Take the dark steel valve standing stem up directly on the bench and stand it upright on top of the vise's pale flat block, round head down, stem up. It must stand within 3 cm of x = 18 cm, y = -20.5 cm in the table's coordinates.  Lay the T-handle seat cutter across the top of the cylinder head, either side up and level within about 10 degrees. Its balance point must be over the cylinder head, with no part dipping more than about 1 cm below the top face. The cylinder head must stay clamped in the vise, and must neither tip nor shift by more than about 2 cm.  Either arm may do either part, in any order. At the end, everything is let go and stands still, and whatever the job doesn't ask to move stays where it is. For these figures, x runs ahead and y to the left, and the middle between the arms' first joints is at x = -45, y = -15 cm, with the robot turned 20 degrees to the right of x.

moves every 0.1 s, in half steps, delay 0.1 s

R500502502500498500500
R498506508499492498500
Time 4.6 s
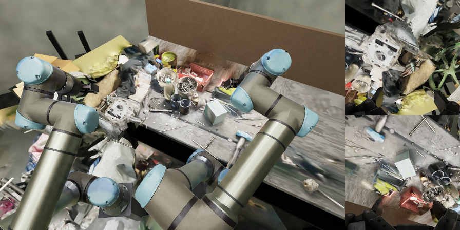C556 R573656393499587548400501497087 L404654384498587550400501495087

R496516516496482493500
R492526525494472490500
R489534530493462486500
R483542537491454486500
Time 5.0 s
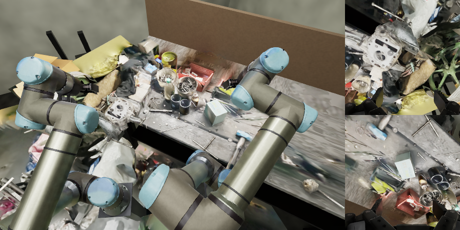C556 R572659396497589546401505485087 L404654384498587550400501495087

R477552544490446481500
R470560550490440481500
R463568555490432479500
R454576555488428479500
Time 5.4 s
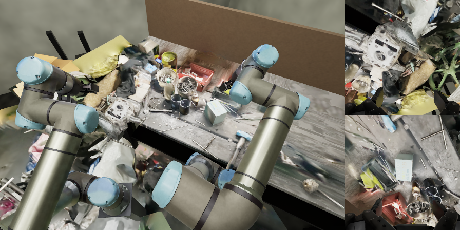C556 R568668404493592539413513452087 L404654384498587550400501495087

R446586555489422477500
R436592553489420477500
R427598549489416477500
R418604545488414479500
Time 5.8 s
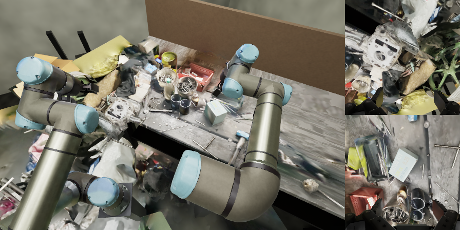C556 R558684414489595528448519417087 L404654384498587550400501495087

R413608539490412479500
R408610532490412481500
R404610523492414482500
R404610515492416482500
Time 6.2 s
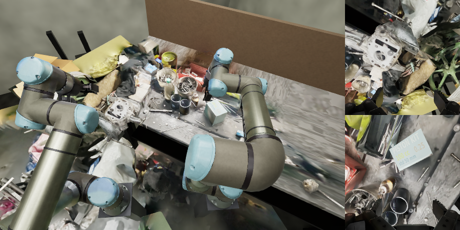C556 R542703421490598516502516401087 L404654384498587550400501495087

R406606509493418484500
R408604499491422486500
R414598492491428488500
R421590488493434488500
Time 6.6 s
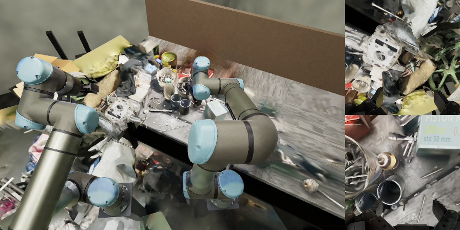C556 R525722422494600507551509414087 L404654384498587550400501495087

R431580486494442490500
R440568484496450493500
R452556485496460493500
R464542488497470495500
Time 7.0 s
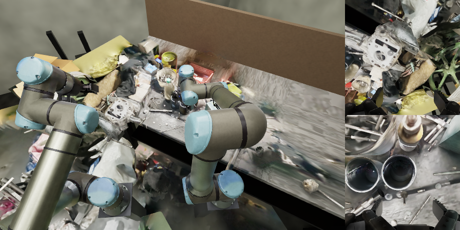C556 R513736420498600501578502437087 L404654384498587550400501495087

R479526493497482497500
R492510498498492500500
R498504500
hold
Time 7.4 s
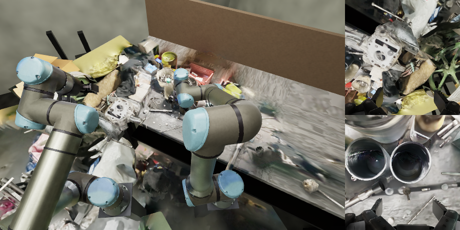C556 R509740418500600499584500446087 L404654384498587550400501495087

hold
hold
R501510496502500500460
R504520491500500500460
R504532491500500500460
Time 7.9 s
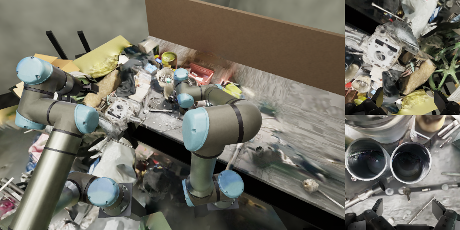C556 R509741418500600500584500446077 L404654384498587550400501495087

R503534497500500500460
R500526500500500500470
R500518498500500500477
R500514498500500500493
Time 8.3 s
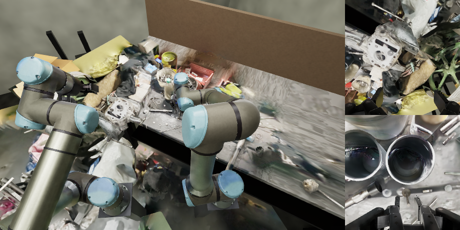C556 R510746417500600500584500446025 L404654384498587550400501495087

R502512500
R502510500
R500506500
R500506500
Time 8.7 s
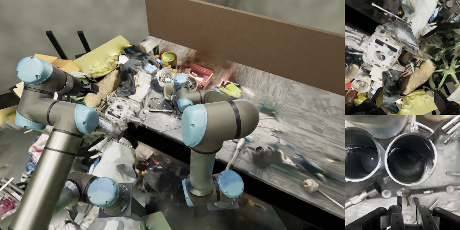C556 R510748417500600500585500447022 L404654384498587550400501495087

R500504498500500500478
R500502498500500500478
R500500498500500500480
R502500499500500500494
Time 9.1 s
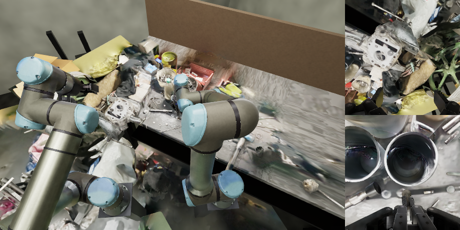C556 R510748417500600500585500447006 L404654384498587550400501495087

R502500499500500500494
R500500500500500500494
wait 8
R500494500
R500488500
R500476500
R500468500
R500464500
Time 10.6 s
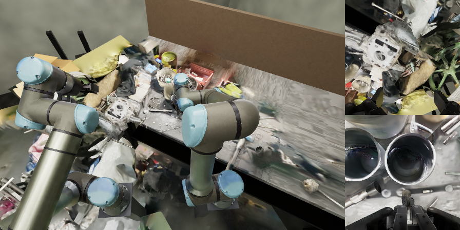C556 R510746417500600500585500447006 L404654384498587550400501495087

R500464500
R500464502
R500472502
R500474500
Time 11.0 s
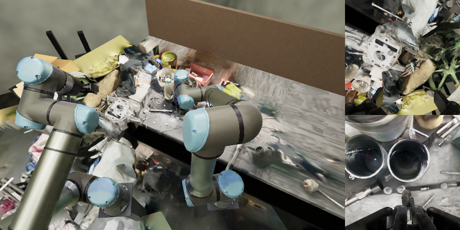C556 R510740417500600500585500447006 L404654384498587550400501495087

R500470500
R500464500
R500462502
R500464500
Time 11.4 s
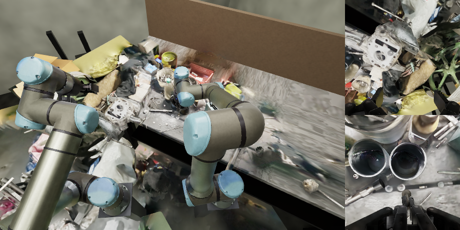C556 R510735417500600500585500447006 L404654384498587550400501495087

R500472502
R500486500
R500496500
hold
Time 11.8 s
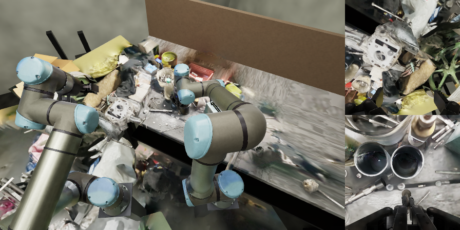C556 R510732417500600500585500447006 L404654384498587550400501495087

hold
R495494505
R479486520500494500494
R455472543500486500494
R430464562498476500494
R407454575500470500494
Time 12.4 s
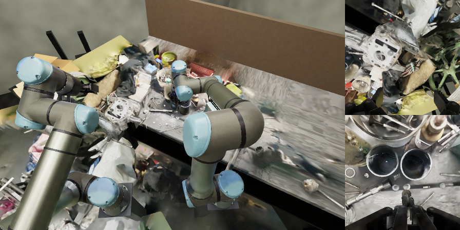C556 R505728422500600500587500451006 L404654384498587550400501495087

R387448581500464500494
R369446578500462500494
R359446570498460500494
R351450558498460500494
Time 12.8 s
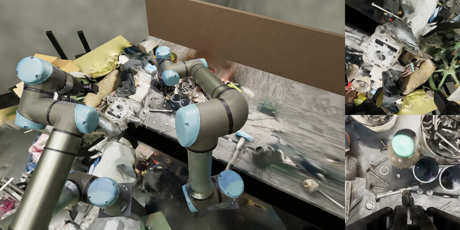C556 R484718436500600500596500471006 L404654384498587550400501495087

R352452546500460500494
R357460533500462500494
R370466519500466500494
R390474507500472500494
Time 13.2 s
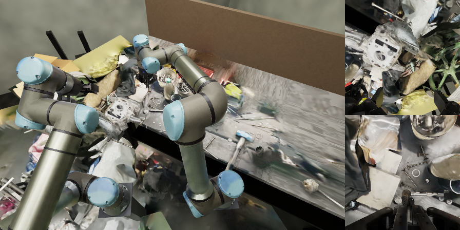C556 R458709444500600500600500495006 L404654384498587550400501495087

R416482501500478500494
R447490500500486500494
R478500499498494500494
R494502499
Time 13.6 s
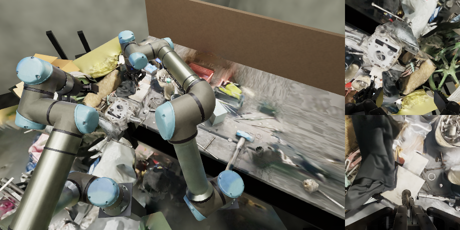C556 R444706445500600500600500507006 L404654384498587550400501495087

hold
hold
R500504500
R500504500
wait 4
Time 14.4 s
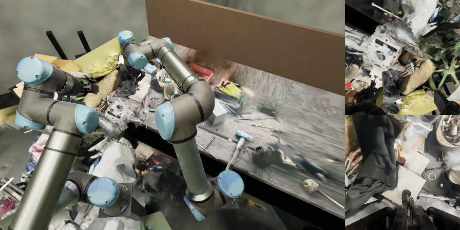C556 R444706445500600500600500507006 L404654384498587550400501495087

R500512500
R500524500
R500534500
R500526500
R500526500
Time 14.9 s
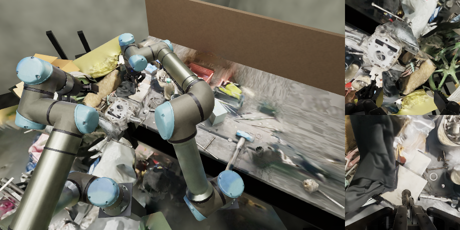C556 R444710445500600500600500507006 L404654384498587550400501495087

R500526500
R500520500
R500514500
R500512502
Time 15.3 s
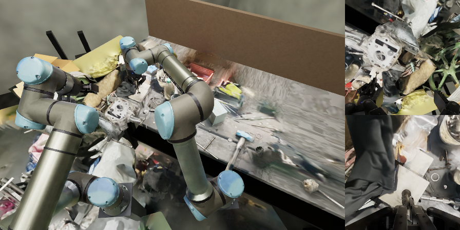C556 R444714445500600500600500507006 L404654384498587550400501495087

R500512500
R500510500
R500506500
R500504500
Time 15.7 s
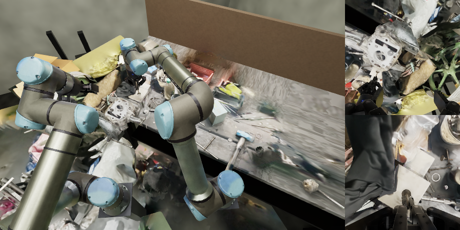C556 R444716445500600499600500507006 L404654384498587550400501495087

hold
R500500500
R500500500500500498520
R500500500500500498520
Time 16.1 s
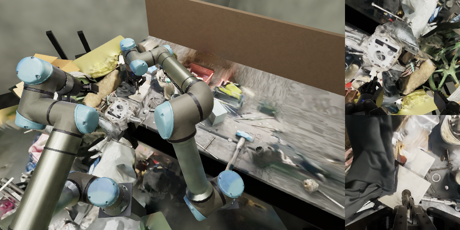C556 R444716445500600500600500507006 L404654384498587550400501495087

R500500500500500500520
R500498500500500500507
hold
hold
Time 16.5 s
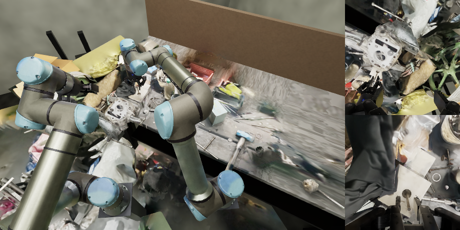C556 R444716445500600499600500507026 L404654384498587550400501495087

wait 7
R500494500
R500488500
R500478500
R500470500
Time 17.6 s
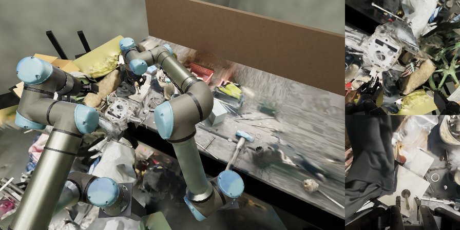C556 R444715445501600499600500507026 L404654384498587550400501495087

R500464500
R500464500
R500464500
R500468500
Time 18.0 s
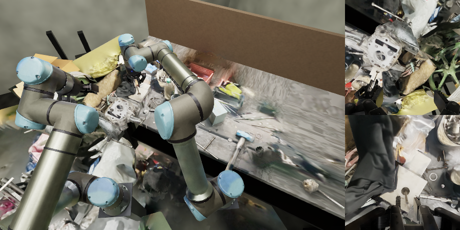C556 R444710445501600499600500507026 L404654384498587550400501495087

R500480500
R500490500
R500498500
hold
